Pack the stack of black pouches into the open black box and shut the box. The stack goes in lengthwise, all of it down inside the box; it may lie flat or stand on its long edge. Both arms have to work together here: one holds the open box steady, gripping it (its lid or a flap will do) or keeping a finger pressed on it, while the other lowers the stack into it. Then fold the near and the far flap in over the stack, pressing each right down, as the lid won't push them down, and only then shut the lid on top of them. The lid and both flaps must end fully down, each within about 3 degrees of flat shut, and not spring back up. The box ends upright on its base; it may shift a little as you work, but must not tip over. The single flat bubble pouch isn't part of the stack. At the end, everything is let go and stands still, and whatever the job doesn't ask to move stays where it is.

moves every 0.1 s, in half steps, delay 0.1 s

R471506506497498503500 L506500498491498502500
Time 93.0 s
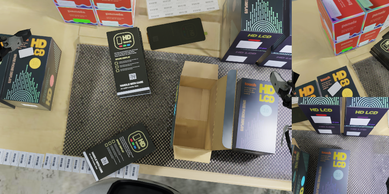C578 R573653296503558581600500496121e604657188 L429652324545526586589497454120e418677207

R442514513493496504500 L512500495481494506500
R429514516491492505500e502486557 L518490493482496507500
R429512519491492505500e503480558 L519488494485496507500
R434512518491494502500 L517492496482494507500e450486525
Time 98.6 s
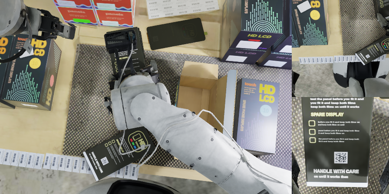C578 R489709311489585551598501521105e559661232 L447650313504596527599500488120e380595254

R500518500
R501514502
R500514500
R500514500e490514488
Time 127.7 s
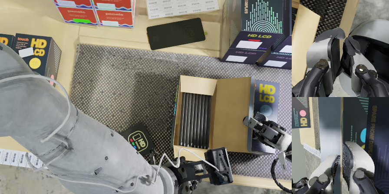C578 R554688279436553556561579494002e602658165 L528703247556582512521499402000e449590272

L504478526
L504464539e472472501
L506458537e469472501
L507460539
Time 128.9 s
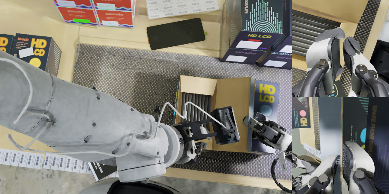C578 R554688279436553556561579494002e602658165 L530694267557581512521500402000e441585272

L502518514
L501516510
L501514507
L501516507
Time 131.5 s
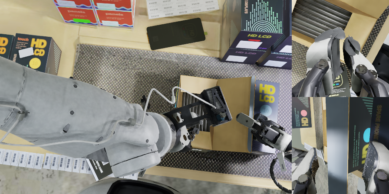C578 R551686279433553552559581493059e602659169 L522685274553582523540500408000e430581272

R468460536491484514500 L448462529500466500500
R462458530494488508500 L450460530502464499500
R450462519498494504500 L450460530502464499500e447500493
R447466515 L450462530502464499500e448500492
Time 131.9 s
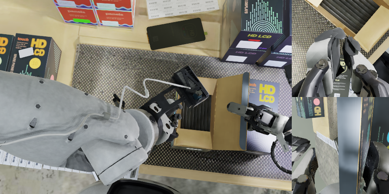C578 R543679285425551542554584493060e602661180 L511678281544582536563500422000e420580270

R438478508 L450464530499464498500
R436486508 L448464529499466498500
R436500508 L451460532502464499500
R437510507 L451460532502464499500e470484484
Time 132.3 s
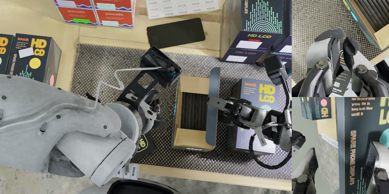C578 R530678286425551543554584494060e598664185 L498671287532582547583500444000e411579268

R449528505 L473476518502480499500e491472484
R463536503 L491488511504496499500
R479532503
R490532501 Le516470491
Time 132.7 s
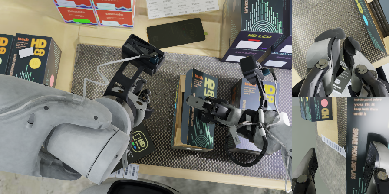C578 R523683287425551543554584494060e595667186 L496669289530582549586500448000e410576266

R498530501 Le522462486
R500530500 L498496504
R500524500
R500516500 Le522464486
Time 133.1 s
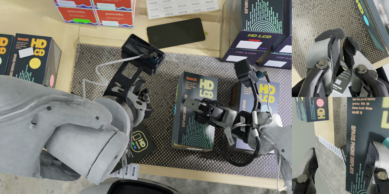C578 R523688287425550543553584495060e594668185 L496668289530581550586500448000e412572265

R503514500 Le531454481
R504514502 L498496507
R504516502
R503514500 Le527464482
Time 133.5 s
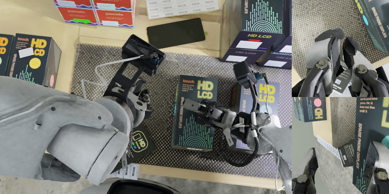C578 R524690287425550543553584495060e593668185 L496668289530581549585500448000e415568263

R503514500 Le534458478
R503512500 L497496505
R503508500
hold
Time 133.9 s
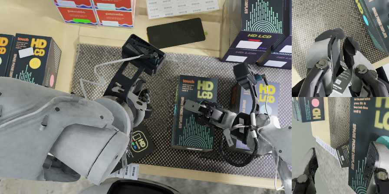C578 R524692287425550543553584495060e593668184 L496668289530581550586500448000e418564261

hold
hold
hold
hold
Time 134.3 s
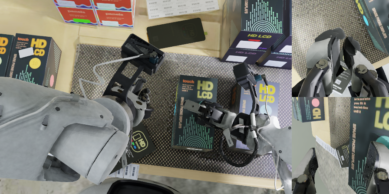C578 R524692287425550543553584495060e593668184 L496668289530581550586500448000e418564261

hold
hold
R517476498 L500500500500500500540
R533450498 L500500500500500500540
R540432497 L500500500500500500540e518482490
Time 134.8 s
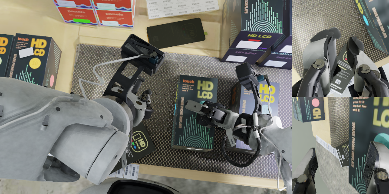C578 R528687286425551542553584493060e595667184 L496669289530582549586499448035e419562260

R527450500 L500500500500500500540e522478486
R537462497 L500498503501500502540
R552462492 L500500500500498500540
R564460495 L502500499499500498529
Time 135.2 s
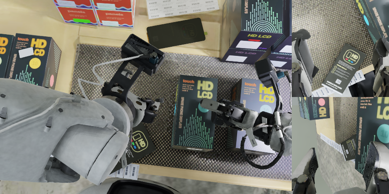C578 R535680285425550543553584494060e599663183 L496668289530581550586500449084e421560259

R546472495 L502502499499500498516e518482487
R539478496 L498500501500498500505e522480486
R534480494 L498498504
R534480497
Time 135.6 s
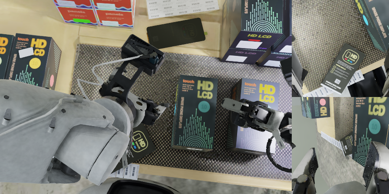C578 R544675284425551543553584494060e603660181 L496668289530582550586500449099e422559258

R526484496
R521486497
R517490498
R514490498 Le513488491
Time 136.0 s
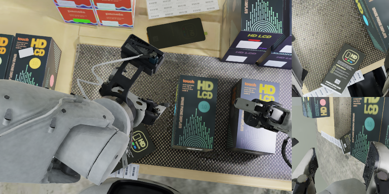C578 R549673284425551543553584494060e604658180 L496669289530582549586499449099e423558257

R510490496 Le513488491
R510490496
R511492498
R511492498
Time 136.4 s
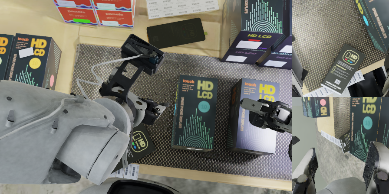C578 R551672284425551543553584494060e605657180 L496668289530581550586500449099e424557257

R506494498
R502494499
R499496498
R499496498
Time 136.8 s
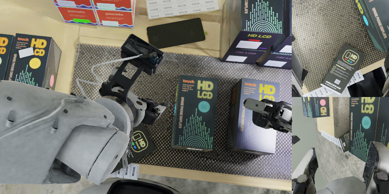C578 R551671283425551543553584494060e605657179 L496669289530582550586499449099e424557257

R499496498
R499496498
R499496498
hold
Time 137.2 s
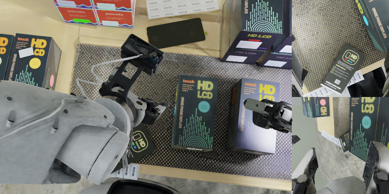C578 R551671283425551543553584494060e605657179 L496669289530582550586499449099e424557257

hold
hold
hold
hold
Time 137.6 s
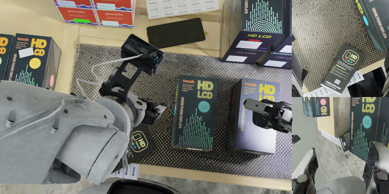C578 R551671283425551543553584494060e606657179 L496669289530582550586499449099e424557257

hold
hold
hold
hold
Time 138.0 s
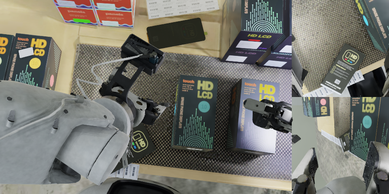C578 R551671283425551543553584494060e606657179 L496669289530582550586499449099e424557257

done
